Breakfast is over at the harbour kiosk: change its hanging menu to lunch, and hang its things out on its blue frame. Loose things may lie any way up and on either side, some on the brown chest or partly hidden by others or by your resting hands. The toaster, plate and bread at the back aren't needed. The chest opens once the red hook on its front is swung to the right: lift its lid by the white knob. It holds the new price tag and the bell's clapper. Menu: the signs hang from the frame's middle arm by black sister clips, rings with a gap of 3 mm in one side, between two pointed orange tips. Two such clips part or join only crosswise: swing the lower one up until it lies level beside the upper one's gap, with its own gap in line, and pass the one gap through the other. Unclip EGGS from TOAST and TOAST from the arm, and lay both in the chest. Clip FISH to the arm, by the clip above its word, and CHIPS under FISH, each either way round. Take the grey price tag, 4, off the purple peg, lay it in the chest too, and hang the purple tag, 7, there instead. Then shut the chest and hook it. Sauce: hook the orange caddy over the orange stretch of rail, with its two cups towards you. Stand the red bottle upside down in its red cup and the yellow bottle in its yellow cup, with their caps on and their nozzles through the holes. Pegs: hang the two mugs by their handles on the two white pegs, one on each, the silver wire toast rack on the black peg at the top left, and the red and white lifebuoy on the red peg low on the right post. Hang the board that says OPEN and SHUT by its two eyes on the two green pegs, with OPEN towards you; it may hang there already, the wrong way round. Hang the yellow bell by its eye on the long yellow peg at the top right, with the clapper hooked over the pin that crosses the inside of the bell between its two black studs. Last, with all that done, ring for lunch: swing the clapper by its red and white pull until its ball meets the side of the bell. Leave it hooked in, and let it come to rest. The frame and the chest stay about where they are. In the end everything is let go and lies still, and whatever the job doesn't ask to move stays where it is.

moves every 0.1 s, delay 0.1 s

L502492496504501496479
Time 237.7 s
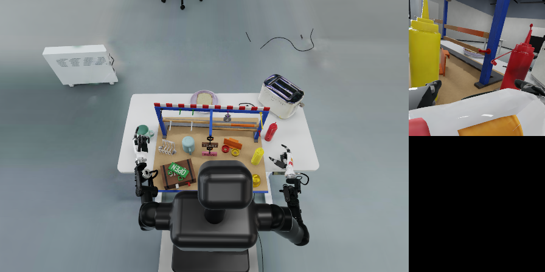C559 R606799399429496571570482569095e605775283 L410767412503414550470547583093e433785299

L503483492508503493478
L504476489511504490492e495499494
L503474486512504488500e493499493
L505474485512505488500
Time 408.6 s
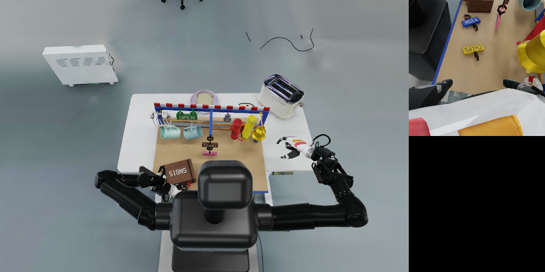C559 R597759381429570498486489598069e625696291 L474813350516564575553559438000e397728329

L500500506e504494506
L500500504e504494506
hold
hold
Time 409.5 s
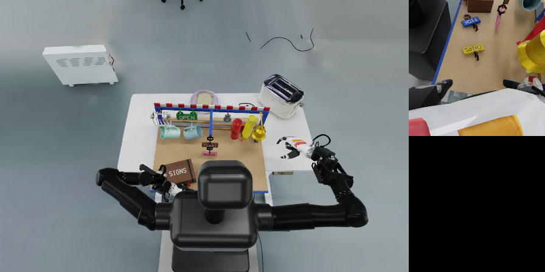C559 R597759381429570498486489598069e625696291 L475813352516565575553558438000e399728332

L509498503
L506498502
L505499502
L506499503
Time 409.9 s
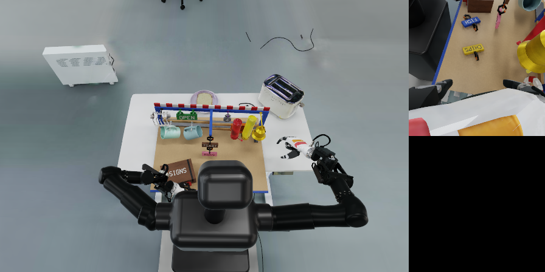C559 R597759381429570498486489598069e625696291 L478812352516565575553558438000e400728334

L506499503
L506500503
L507501503
L505500503e506499507
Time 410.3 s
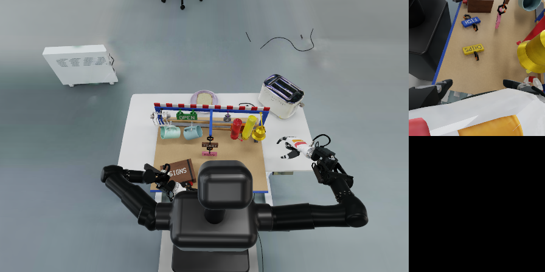C559 R597759381429570498486489598069e625696291 L481813353516565575553558438000e402729335

L502500502
hold
hold
hold
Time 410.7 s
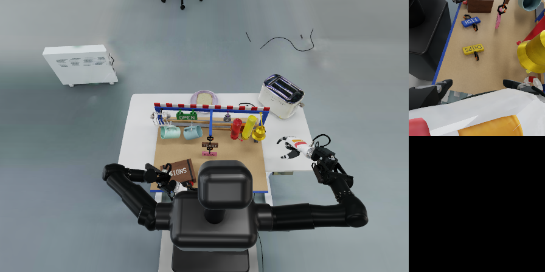C559 R597759381429570498486489598069e625696291 L481813353516565575553558438000e401727335

L491490496
L482480493
L481483487500497496500
L484489484499494492500
L486497479497490488500
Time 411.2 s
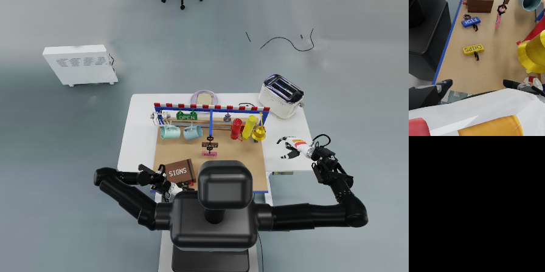C559 R597759381429570498486489598069e625696291 L475806349517563576558555441000e396724327

L488500480497488486500
L488503478496487486500
L488504480497487486500
L489506482497487487500
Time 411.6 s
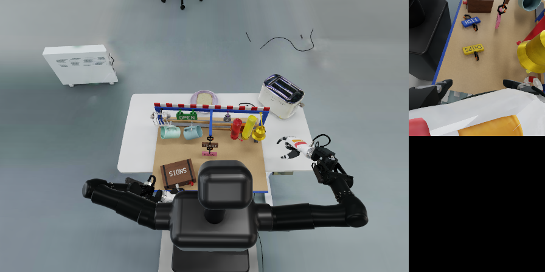C559 R597759381429570498486489598069e625696291 L471806342518561577579539452000e390724316

L488509484497486488500
L489510487498485488500
L488512488498485488500
L490514492499485489500
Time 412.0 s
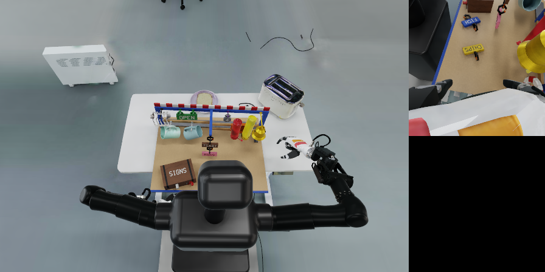C559 R597759381429570498486489598069e625696291 L467808337512559580593521470000e388728311

L490515496499485489500
L493513501499486490500
L495512506498487492500
L499507511498489493500e501516490
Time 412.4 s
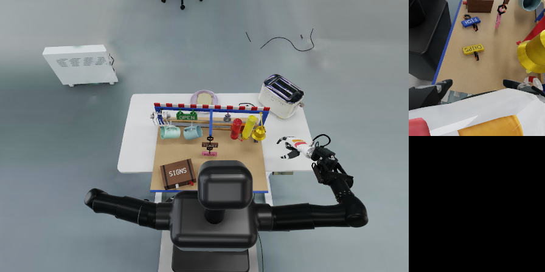C559 R597759381429570498486489598069e625696291 L464813338505558581599509488000e389736309

L501503515498491495500e500511490
L499502515498494497500
L499501512
L498501510
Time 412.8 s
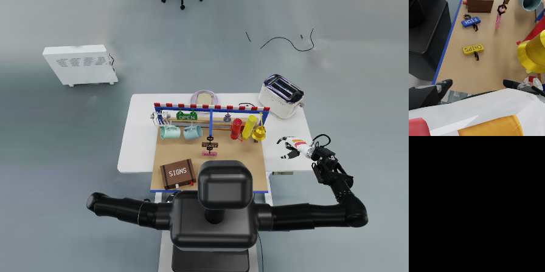C559 R597759381429570498486489598069e625696291 L463815343499560580600503499000e390740307

L499500508
L499500507e499501493
L499500507e498502491
L497502507
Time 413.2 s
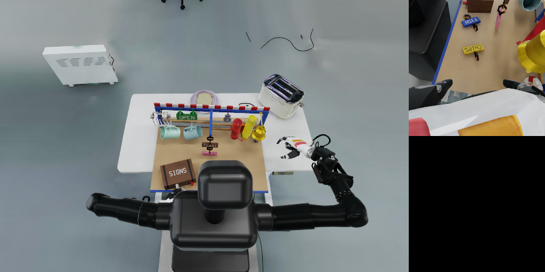C559 R597759381429570498486489598069e625696291 L463815347500560580600502498000e389740307

L498502506
L499501506
L499500504
hold
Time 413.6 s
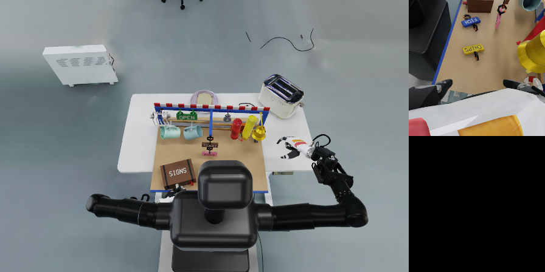C559 R597759381429570498486489598069e625696291 L462815349500560580600502499000e389740306

hold
hold
L500491501501500500500
L499482502503500499500
L499473506506499499500
